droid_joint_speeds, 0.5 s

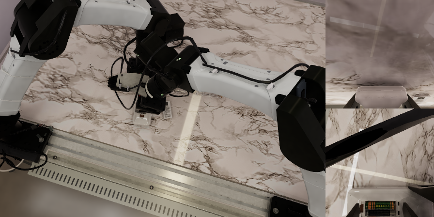R joints 65 129 99 -37 -18 -33, 175 91 51, -11 47 -88, 98 20 -2, 54. L joints -44 135 102 -74 22 -53, 232 94 15, -44 -9 -89, 22 -98 -1, 51. Camera -101 -39 701, 39 9 -92, 28 -96 2

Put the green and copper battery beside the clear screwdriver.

[0.00, 0.01, -0.02, 0.03, 0.01, 0.00, 0.42, 0.00, 0.00, 0.00, 0.00, 0.00, 0.00, 0.68]
